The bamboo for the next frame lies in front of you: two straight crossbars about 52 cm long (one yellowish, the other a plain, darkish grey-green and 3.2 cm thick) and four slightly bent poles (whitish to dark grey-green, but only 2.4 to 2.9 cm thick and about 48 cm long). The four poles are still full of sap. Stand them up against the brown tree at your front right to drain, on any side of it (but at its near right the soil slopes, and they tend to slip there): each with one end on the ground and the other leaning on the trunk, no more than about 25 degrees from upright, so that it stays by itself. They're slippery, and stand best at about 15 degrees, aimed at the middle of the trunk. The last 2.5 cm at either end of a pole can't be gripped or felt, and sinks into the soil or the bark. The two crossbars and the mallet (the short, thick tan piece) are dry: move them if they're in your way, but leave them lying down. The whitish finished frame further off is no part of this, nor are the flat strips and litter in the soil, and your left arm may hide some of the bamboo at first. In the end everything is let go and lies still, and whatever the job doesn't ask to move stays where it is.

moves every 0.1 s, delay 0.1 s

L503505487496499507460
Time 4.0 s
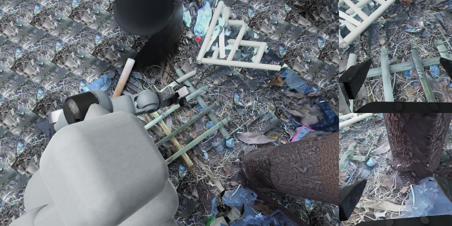C576 R577787219553557563575502434102e481694120 L533788340575560530540496408101e392732290

L505509474493498515460
L513504465491498515462
L514503465491498515482
L507511465492500520493e548490616
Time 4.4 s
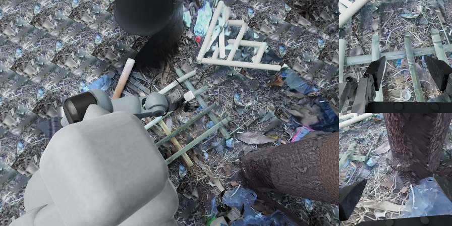C576 R577787219553557563575502434102e481694120 L535792331561576525546492412055e402735303

L506514459491500522500e564494590
L505514462492500523500e572500561
L507512464493500522500e573505535
L512508468493500518500
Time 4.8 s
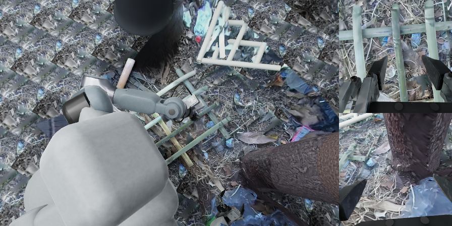C576 R577787219553557563575502434102e481694120 L536797317538591515550494414054e419734328

L512508469492499516500
L510510470492498517500e567488526
L510510471492497517500e577465549
L508505494499499510500
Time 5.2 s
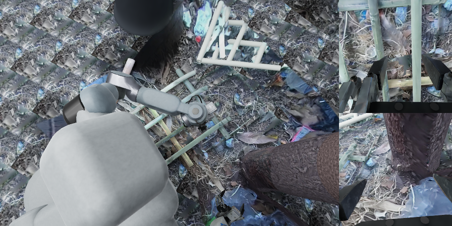C576 R577787219553557563575502434102e481694120 L539801301513599501554493416054e444734333

L507505496500500508500
L503508482496499511500e540482509
L507506482496499510500e542481507
L505504496499499506500
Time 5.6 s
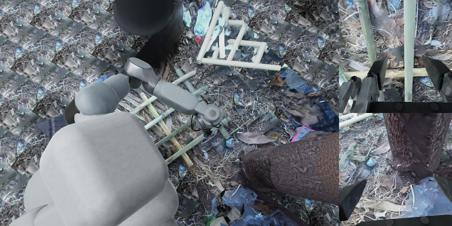C576 R577787219553557563575502434102e481694120 L541804294497600495556498417054e464725342

L503504495498499505500
L502504491497499506500e521488503
L503503490498500505500e524484505
L504502497500500504500
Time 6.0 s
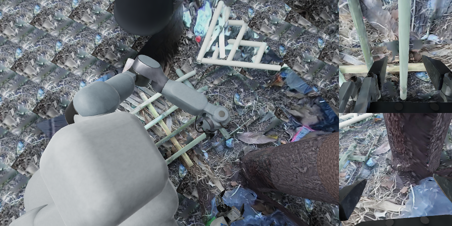C576 R577787219553557563575502434102e481694120 L542805291490599491557498418054e471721343

L502503494499500504500
L502503493498499504500e517487503
L502502493498499504500e519482506
L503502499500500503500
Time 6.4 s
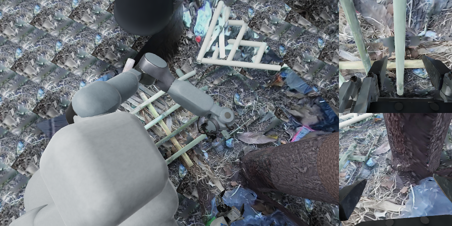C576 R577787219553557563575502434102e481694120 L543806288485598488558499418054e478717343

L502502498
Le504495502
Le503495503
hold
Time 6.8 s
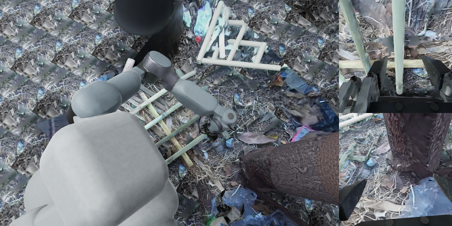C576 R577787219553557563575502434102e481694120 L543806287483598488558500418054e481714344

hold
hold
L499514502
L498529503
L495538504
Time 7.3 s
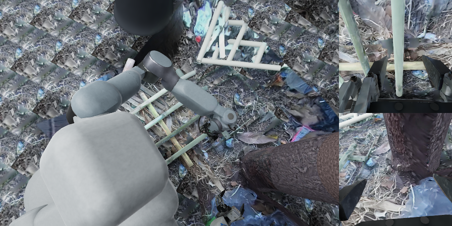C576 R577787219553557563575502434102e481694120 L544809288484598488558500418054e482714344

L495536502500501500500e506499496
L497530502e508496498
L498523505
L499513503
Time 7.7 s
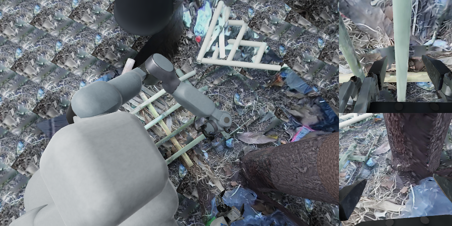C576 R577787219553557563575502434102e481694120 L543823289484598488557499418054e483715342

L498512501
L500512500e506498497
L499512499e507498497
L500509501
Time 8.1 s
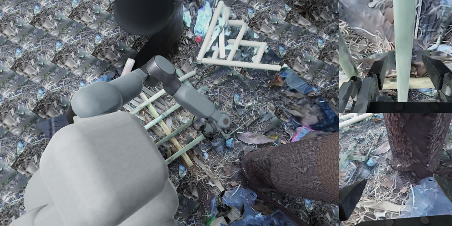C576 R577787219553557563575502434102e481694120 L543827289484598488557499418054e484716340

L500508501
L499508500
L499508499
L499508499
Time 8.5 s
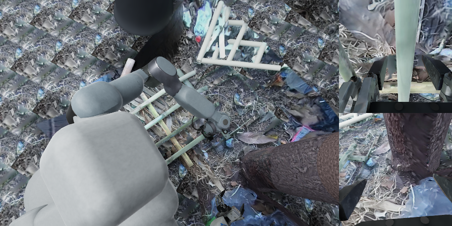C576 R577787219553557563575502434102e481694120 L543831289484598488557500418054e485716339

L499506499
L499503499500500500460
L499501499500500500460
L500500499500501500460
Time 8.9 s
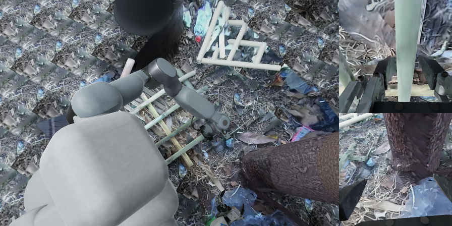C576 R577787219553557563575502434102e481694120 L543832289484598488558500418027e485716339

L499500499500501500473e503497500
L499500499500500500473
L499500499501500500473
hold
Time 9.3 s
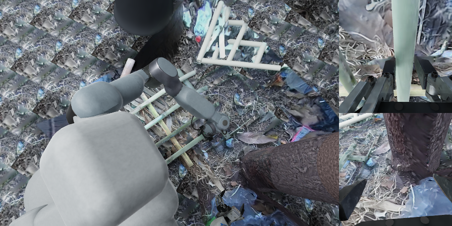C576 R577787219553557563575502434102e481694120 L543832289484598489558500418027e486716339

hold
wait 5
L501488500
L502476501
L510464502499505494490
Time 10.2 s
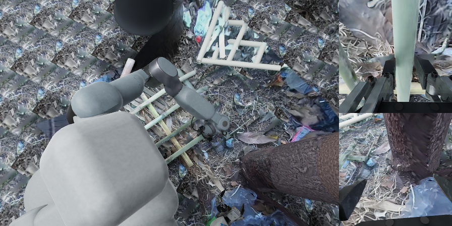C576 R577787219553557563575502434102e481694120 L542830289483598490557501418027e485715340

L515459503499510488490
L516459501499512485490
L516460499498513484490
L517462501498513484490
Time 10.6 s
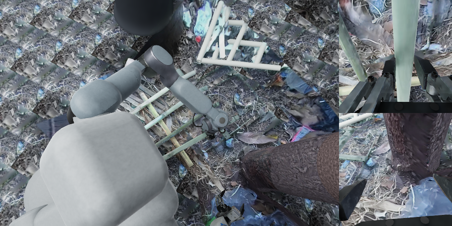C576 R577787219553557563575502434102e481694120 L548813291501600491543491410027e480708350

L517464503499513485490
L519465502500513485490
L520465502499513485490e491475519
L520465503499513485490e491472519
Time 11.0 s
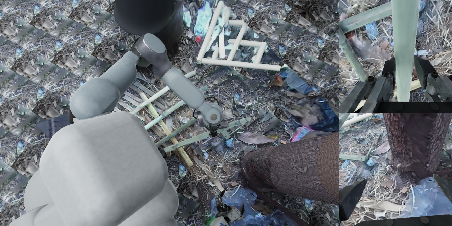C576 R577787219553557563575502434102e481694120 L555802292518598489525484404027e475701357

L521466507500513485490
L521467505500512485490
L521467505500512485490
L521468504499513485490e492473514
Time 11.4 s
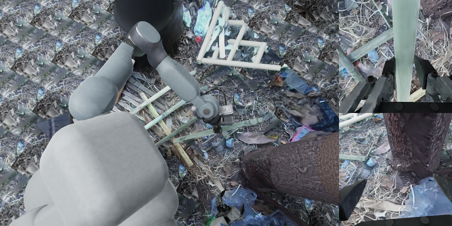C576 R577787219553557563575502434102e481694120 L564789294537592484503481402027e471692363

L522468505499512485490e494471513
L524468507501512485490
L524469505500512485490
L526470503500512485490
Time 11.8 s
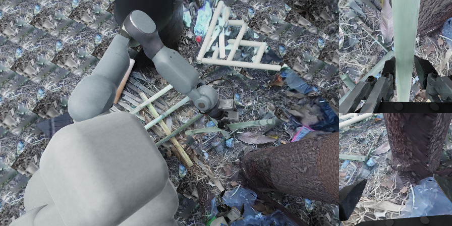C576 R577787219553557563575502434102e481694120 L573776295552582475480483404027e468684367

L527472504500511485490
L529472502500511485490
L529474502500511485490e503490501
L532477500500511485490
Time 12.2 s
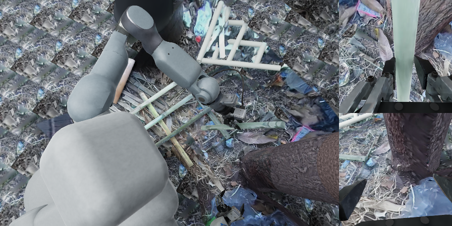C576 R577787219553557563575502434102e481694120 L586763294564567462457491410027e467680369

L533480498500511486490
L521489500500506492490
L522499498500506491490
L529505491500511487490
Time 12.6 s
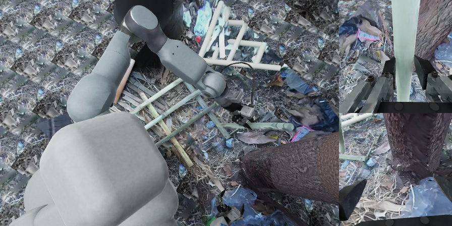C576 R577787219553557563575502434102e481694120 L596758292569556454445499417027e472681367

L525517491500510488490
L518524498500506491490e512525487
L511525498500504494490e508524488
L509515498499502496490
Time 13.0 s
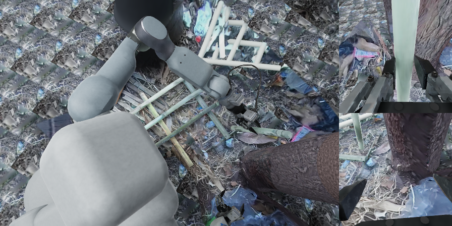C576 R577787219553557563575502434102e481694120 L602765288570547445436507424027e477687363

L507509499
L506508500
L505508499
L504506499
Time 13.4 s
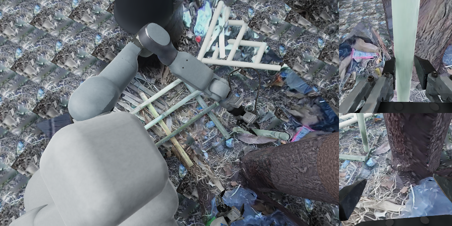C576 R577787219553557563575502434102e481694120 L604771287570544444435508425027e479692360

L503506499
L502506499
L502505499
L503505499
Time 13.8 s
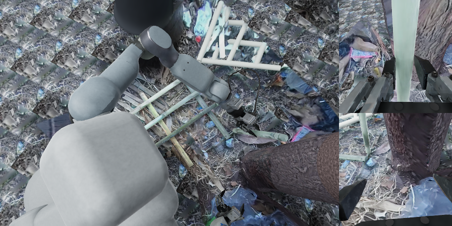C576 R577787219553557563575502434102e481694120 L605774286570545444435508425027e481693359

L503502500
hold
L502498501
L502498501
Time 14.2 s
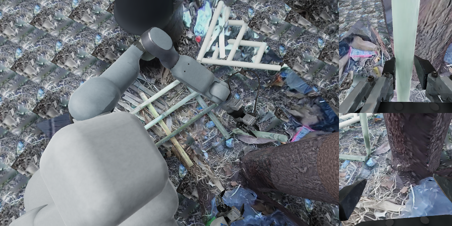C576 R577787219553557563575502434102e481694120 L605775286570544444435508425027e481694358

L502498500
L501498500
L501498500
L501498500
L501497500
L501498500
L501498500
L501498501
L501498501
L501498501
L501498501
L501498501
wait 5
L502509496501500500508
L503516493
L502518490
L501516493501500502500
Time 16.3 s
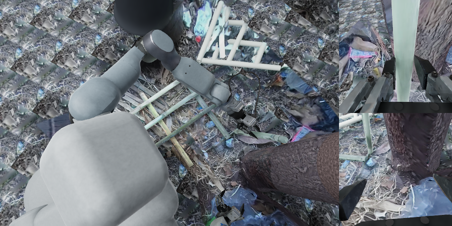C576 R577787219553557563575502434102e481694120 L607777284570544445435509425027e483696356

L502513495
L501509496
L500509497
L500510499
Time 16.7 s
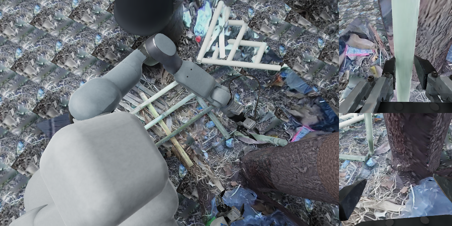C576 R577787219553557563575502434102e481694120 L607781283570546445435509425027e484697354

L499507499
L499507498
L500507498
L499509497
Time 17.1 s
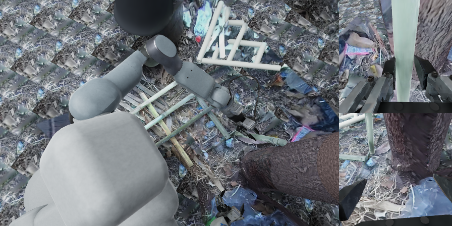C576 R577787219553557563575502434102e481694120 L608783283570546445435509424027e485698353

L498509498
L497509499
L497508499
L497508499
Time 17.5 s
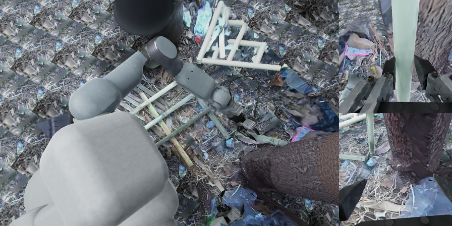C576 R577787219553557563575502434102e481694120 L608783283570545445435509424027e485699353

L497508499
L496508499
L496508499
L496508499
L496508499
L496508499501500501514
L496507499
L497504499
L499501499500500500495
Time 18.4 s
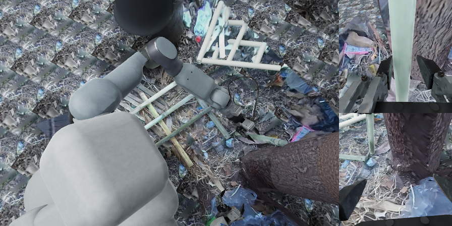C576 R577787219553557563575502434102e481694120 L607785282570545445435509424039e485700352

L500501500500500500513
L500501500500500500515
L499501500500500501513
hold
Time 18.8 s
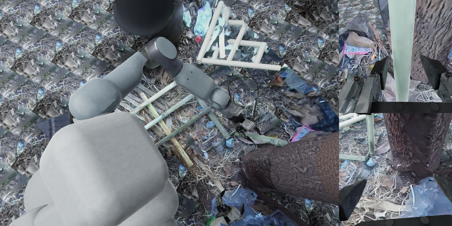C576 R577787219553557563575502434102e481694120 L607785282570545445435509424051e485700353

hold
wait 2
L489495509500499502500
L478490517500497503500
L482491515500497502500
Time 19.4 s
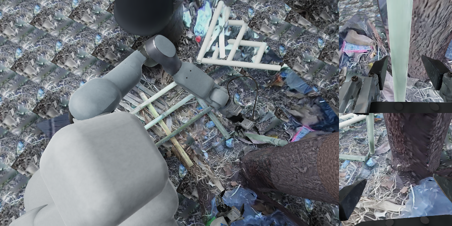C576 R577787219553557563575502434102e481694120 L605784285570547446436507424053e483698355

L479494510500495507500
L473495513500492511500
L480494512500494508500
L479497508499494508500e480497510
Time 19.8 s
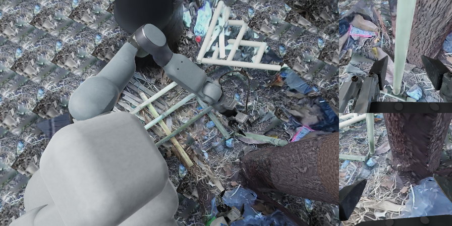C576 R577787219553557563575502434102e481694120 L596782292569555453443501418053e474693362

L473500513500491511500e475498510
L478501511500493508500
L479501506499493508500
L473506512499490511500
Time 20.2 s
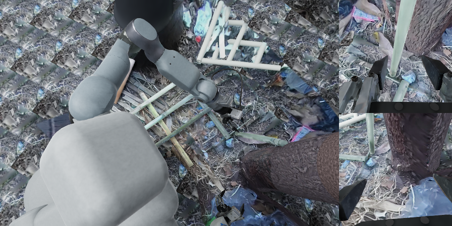C576 R577787219553557563575502434102e481694120 L587782297566564460452494412053e467692365

L478505511500493508500
L478505508500494508500
L473508512500491511500
L479506511500493508500
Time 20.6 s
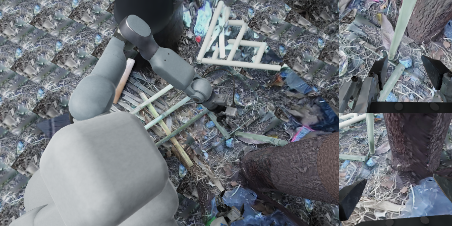C576 R577787219553557563575502434102e481694120 L577785302561573468465488407053e461690367

L479506509500493509500
L473508513500490512500
L479506510500493508500
L479506509500494508500
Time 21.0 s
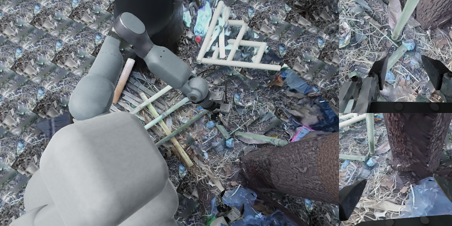C576 R577787219553557563575502434102e481694120 L567788307553581475479483404053e456689369

L472509514500491511500
L480506511500493508500
L479507510500493509500
L473508514500490512500e500488504
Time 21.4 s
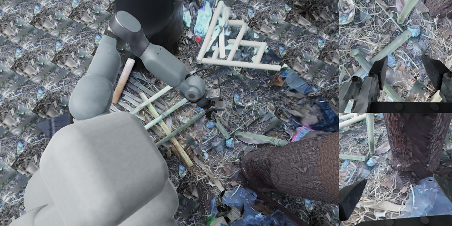C576 R577787219553557563575502434102e481694120 L558791311544587479491481402053e453688369

L479507512501493508500e502486504
L480506513501494508500
L472509514500491512500
L479507513501493508500
